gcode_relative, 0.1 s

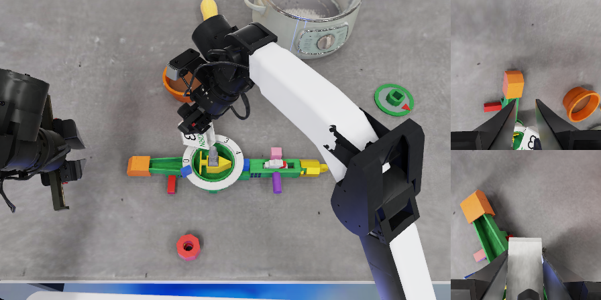R 371 66 96, -6 47 -88, 81 -49 -32, 27. L 271 232 163, 41 -13 -90, 90 21 38, 18. Camera 4 -1 706, 46 0 -89, 3 -100 2

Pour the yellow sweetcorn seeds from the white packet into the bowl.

T1 G91 G1 X0.0 Y0.0 Z0.0 A0.0 B0.0 C0.0 S0.0
T2 G91 G1 X0.0 Y0.0 Z0.0 A0.0 B0.0 C0.0 S18.3
